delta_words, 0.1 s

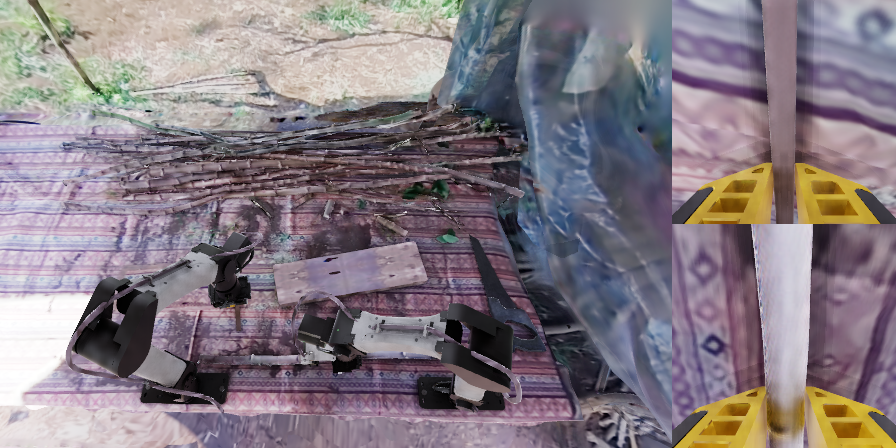R 37 941 174, 2 100 0, -6 0 100, 18. L -254 949 313, -2 100 -4, 98 2 20, 11. Camera 957, 1 86 51, 100 -1 0

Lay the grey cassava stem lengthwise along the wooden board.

R left 3 up 12 tipleft 1 close 7 L right 3 up 10 away 6 tipaway 2 tipright 1 close 11
